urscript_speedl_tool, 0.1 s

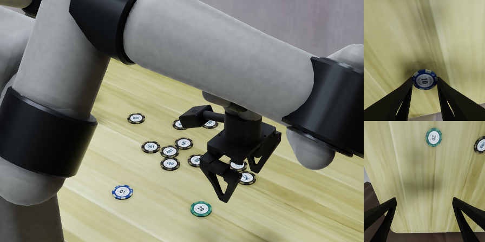R 94 633 737, 1 100 -2, 62 1 79, 89. L -243 733 1183, 0 100 0, -83 0 -56, 39. Camera 768, 0 57 82, 100 0 0

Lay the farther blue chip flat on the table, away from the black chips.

speedl(in_tool([0.000, 0.000, 0.000, 0.00, 0.00, 0.00]), a=5) # right
rq_move(3) # right
speedl(in_tool([-0.027, 0.007, 0.005, 0.00, 0.00, 0.00]), a=5) # left
rq_move(161) # left
